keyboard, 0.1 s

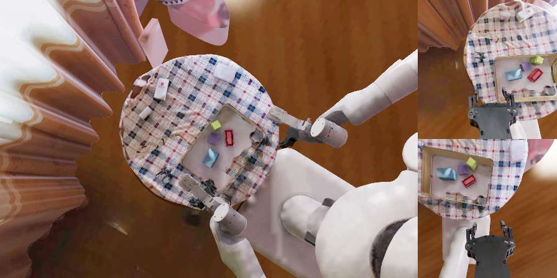R 257 1263 158, -28 95 13, 41 0 91, 70. L -37 1291 -42, -37 88 29, 61 0 79, 70. Camera 1423, -1 99 11, 100 1 0

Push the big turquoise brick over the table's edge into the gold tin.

L> a1
